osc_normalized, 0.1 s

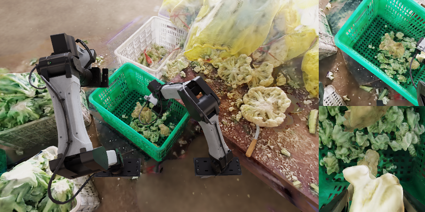R 314 30 -65, 3 11 -99, 80 -59 -4, 53. L 273 281 302, 48 2 -88, 2 -100 -1, 98. Camera -127 24 835, 47 1 -88, -1 -100 -2

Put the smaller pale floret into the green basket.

[0.002, 0.000, -0.139, -0.007, 0.008, 0.001, 0.00, 0.000, 0.000, 0.000, 0.000, 0.000, 0.000, -1.00]
